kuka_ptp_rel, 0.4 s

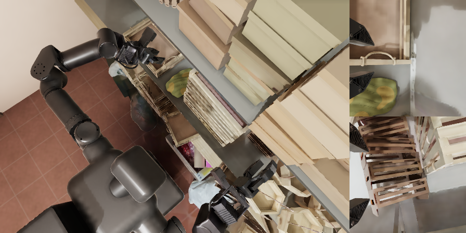R joints 6 -45 0 -159 56 48 45, 472 -271 712, 100 5 -8, 9 -21 97, 77. L joints 101 86 114 -112 116 52 31, 486 442 559, 64 0 -77, 0 -100 0, 46. Camera 156 -89 1531, 18 22 -96, 78 -63 0

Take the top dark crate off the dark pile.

R: PTP_REL {A1 -11.61, A2 1.41, A3 13.28, A4 4.14, A5 14.19, A6 3.81, A7 7.64}
